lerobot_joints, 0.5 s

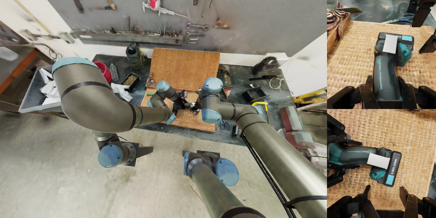R joints 88 -101 133 -122 -94 175, 350 -205 112, -1 -8 -100, 6 -100 8, 60. L joints 42 -63 122 -179 -114 -146, 419 -128 55, -1 -62 -78, -100 -2 2, 52. Camera 84 -10 765, 37 9 -92, 11 -99 -5
{"right_j1.pos": 88.0, "right_j2.pos": -101.2, "right_j3.pos": 133.2, "right_j4.pos": -122.0, "right_j5.pos": -94.3, "right_j6.pos": 174.7, "right_grip.pos": 69, "left_j1.pos": 42.1, "left_j2.pos": -63.4, "left_j3.pos": 122.0, "left_j4.pos": -179.4, "left_j5.pos": -114.5, "left_j6.pos": -145.6, "left_grip.pos": 59}

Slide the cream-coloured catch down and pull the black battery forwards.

{"right_j1.pos": 87.6, "right_j2.pos": -97.4, "right_j3.pos": 135.2, "right_j4.pos": -127.3, "right_j5.pos": -94.9, "right_j6.pos": 173.8, "right_grip.pos": 69, "left_j1.pos": 42.1, "left_j2.pos": -63.4, "left_j3.pos": 122.0, "left_j4.pos": -179.4, "left_j5.pos": -114.5, "left_j6.pos": -145.6, "left_grip.pos": 14}
